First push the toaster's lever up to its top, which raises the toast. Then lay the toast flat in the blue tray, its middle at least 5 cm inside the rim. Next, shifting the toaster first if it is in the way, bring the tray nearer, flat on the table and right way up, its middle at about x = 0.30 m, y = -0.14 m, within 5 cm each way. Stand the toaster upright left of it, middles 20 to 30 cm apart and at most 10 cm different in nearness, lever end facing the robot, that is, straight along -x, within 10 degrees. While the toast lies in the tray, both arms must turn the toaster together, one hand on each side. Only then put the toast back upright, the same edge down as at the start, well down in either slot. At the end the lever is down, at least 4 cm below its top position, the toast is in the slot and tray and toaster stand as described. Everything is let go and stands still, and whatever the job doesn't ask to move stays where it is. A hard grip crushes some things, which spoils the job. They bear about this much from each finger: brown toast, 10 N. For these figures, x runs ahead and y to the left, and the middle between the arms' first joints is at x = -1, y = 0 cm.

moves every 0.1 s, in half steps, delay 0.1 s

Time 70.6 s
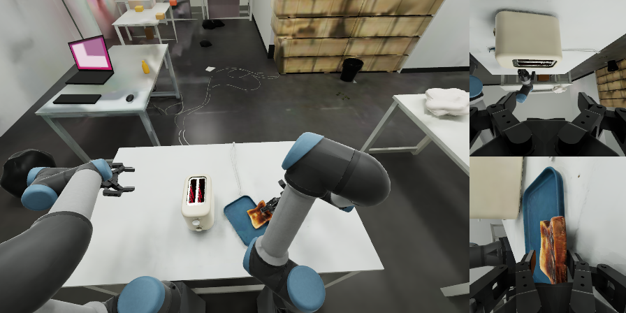C549 R540735364418550471544587523042 L402668371586543527473493596085

hold
R500500500500500500486
hold
hold
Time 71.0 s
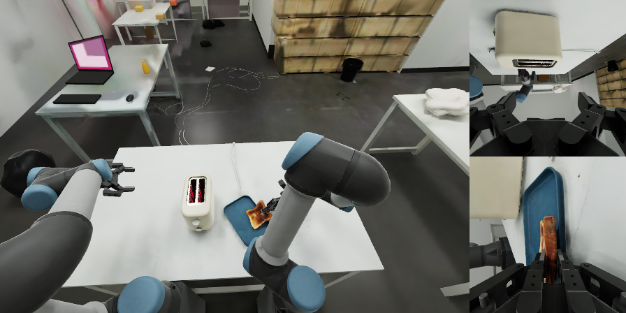C549 R540735364418550471544587523013 L402668371586543527473493596085

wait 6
R500482500
R500464500
R500448502
R502436502
R502436504
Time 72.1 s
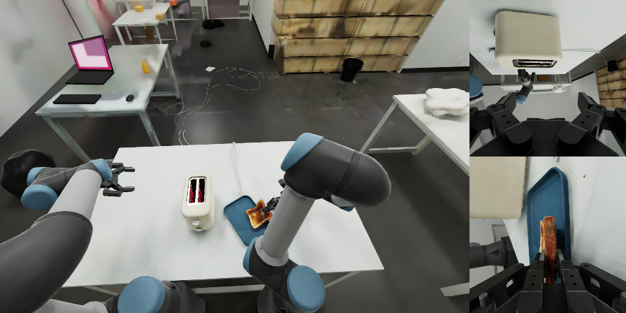C549 R539732363418549471544587523013 L402668371586543527473493596085

R504440504502500496500
R504446504502500494500
R504452504503502492500
R504424504503504480500
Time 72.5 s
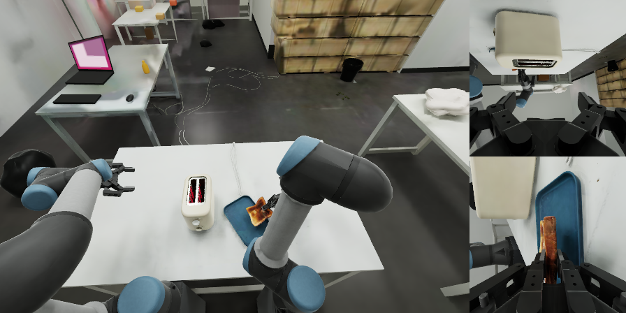C549 R540725364418550471545586523013 L402668371586543527473493596085

R504396504506508468500
R465384510507510456500
R427380513509512449500
R391384519510514445500
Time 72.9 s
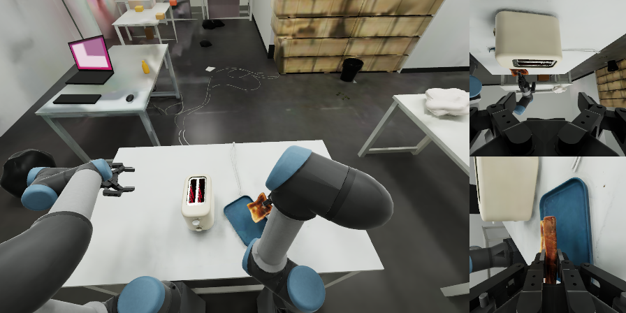C549 R539715364424559474555580523013 L402668371586543527473493596085

R366388521512516441500
R391414517509512454500
R385414518511512455500
R378414520511512455500
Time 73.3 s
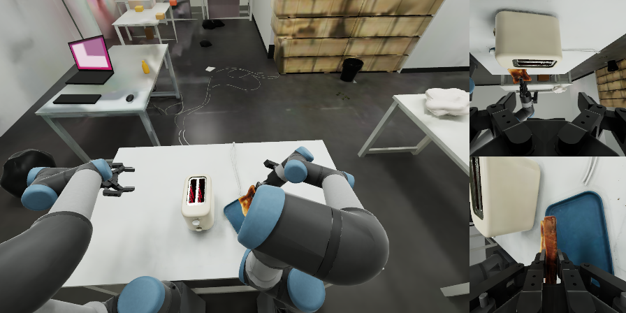C549 R525702367438576480573565522013 L402668371586543527473493596085

R368406523511514449500
R356396527512514445500
R388416521511512457500
R384412522511512457500
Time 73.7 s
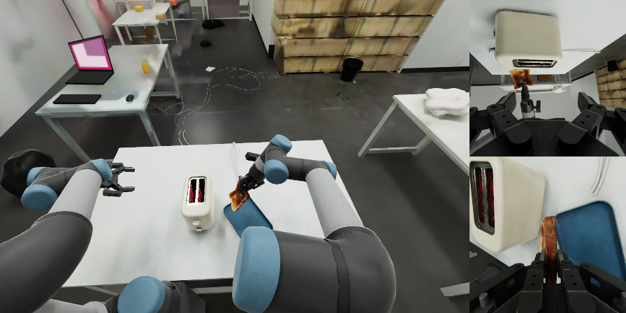C549 R510692369454588485585548521013 L402668371586543527473493596085

R380410524511512455500
R368402525511514449500
R356394529512514445500
R386416523511512457500
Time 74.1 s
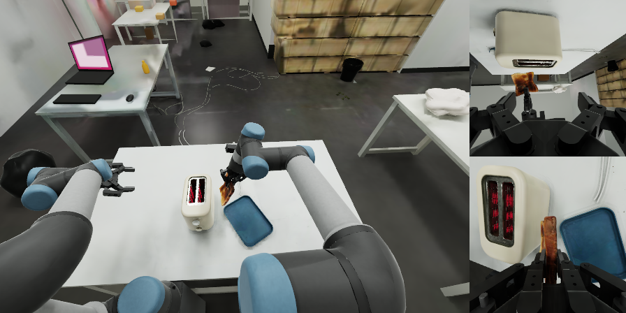C549 R496682372472595490594529518013 L402668371586543527473493596085

R382414522511512457500
R378412522511512455500
R366404525511514451500
R356396527512514445500
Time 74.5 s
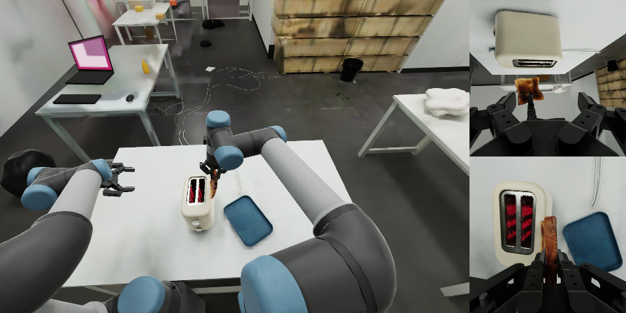C549 R479670375493600496599507513013 L402668371586543527473493596085

R386418521511512457500
R421442513508508470500
R453466507505504482500
R478482505503502492500
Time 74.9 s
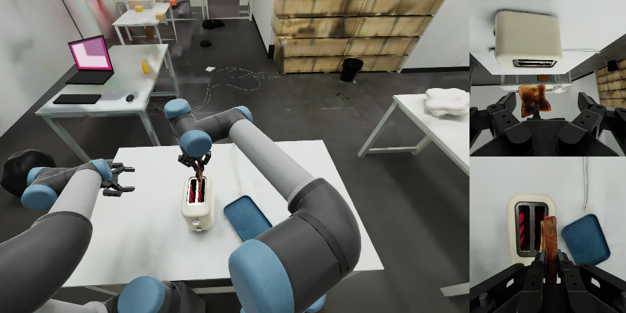C549 R467662377509600499599491509013 L402668371586543527473493596085

R490490503
R496494502
R498496502
hold
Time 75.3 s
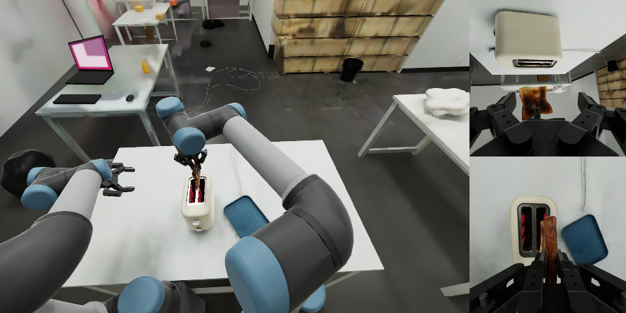C549 R465660377512599499599488508013 L402668371586543527473493596085

hold
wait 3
R502514500
R502526500
R502536500
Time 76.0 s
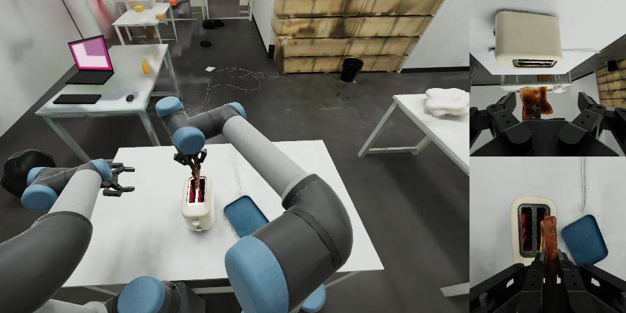C549 R465660378512599500599488508013 L402668371586543527473493596085

R502544500
R502548500
R502550500
R502552500
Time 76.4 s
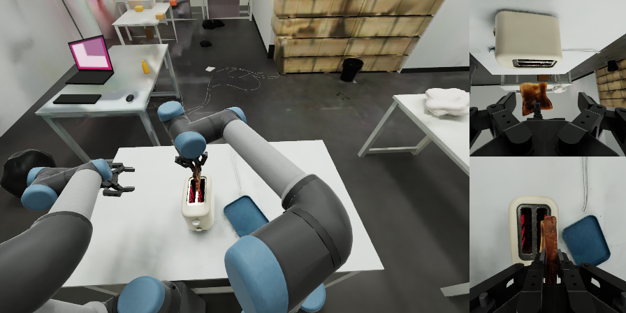C549 R465665378512599500599488508013 L402668371586543527473493596085

R500552500
R500544500
R500542500
R500540498
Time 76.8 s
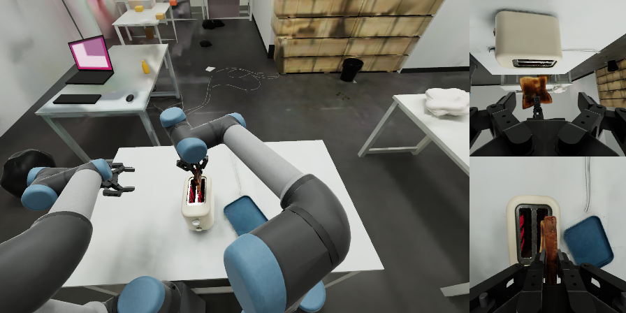C549 R465670378512599500599488508013 L402668371586543527473493596085

R502538498
R502534498
R502532498
R500530500
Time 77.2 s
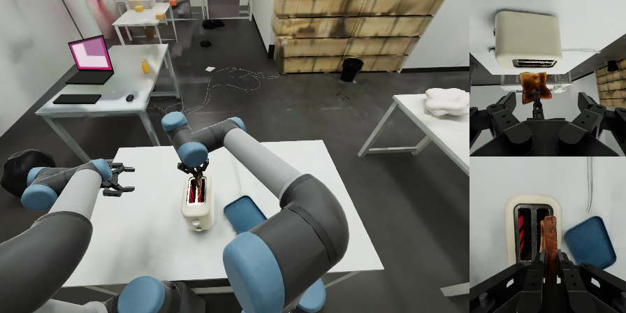C549 R465674378512599500599488508013 L402668371586543527473493596085

R500532500
R500534500
R500540500
R502544498
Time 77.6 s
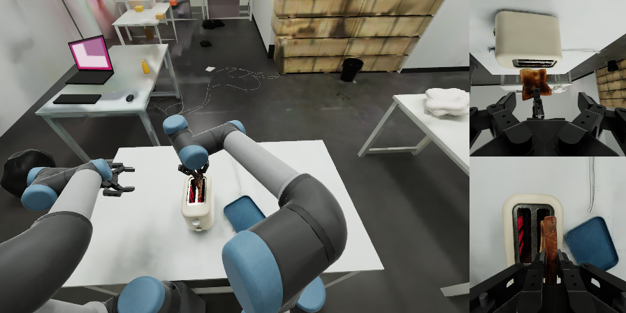C549 R465678378512599500599488508013 L402668371586543527473493596085

R502544498
R500548498
R498550498
R498552498
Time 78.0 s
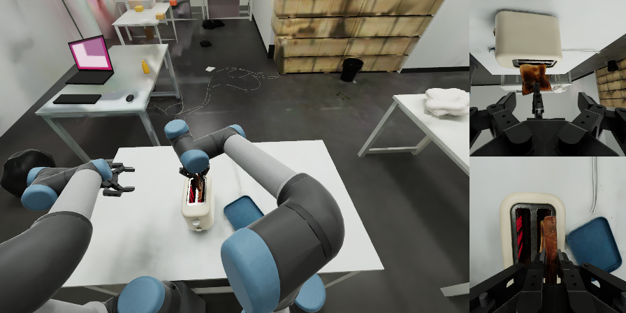C549 R465683378512599500599488508013 L402668371586543527473493596085

R496550496
R498550496
R498552496
R498552496
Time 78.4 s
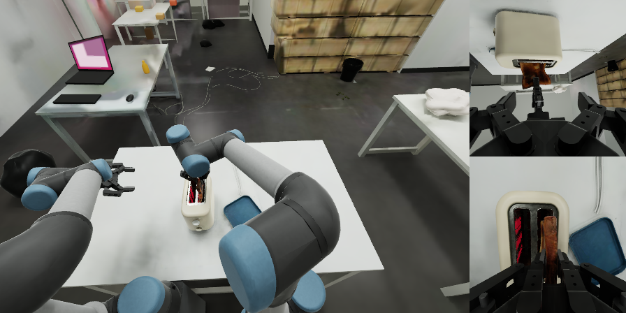C549 R465688378512599500599488508013 L402668371586543527473493596085

R498554496
R498554496
R500548496
R500536496
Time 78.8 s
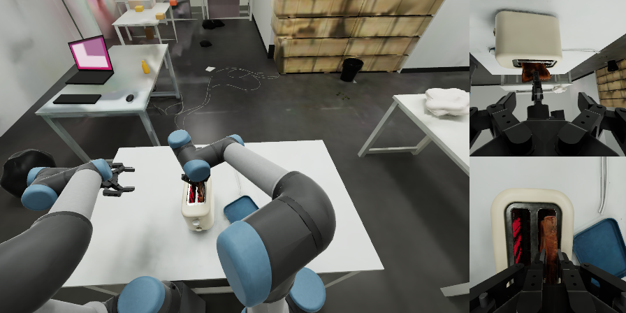C549 R465694378512599500599488508013 L402668371586543527473493596085

R500524496
R500514496500500500517
R500508496500500500517
R500504496500500500517
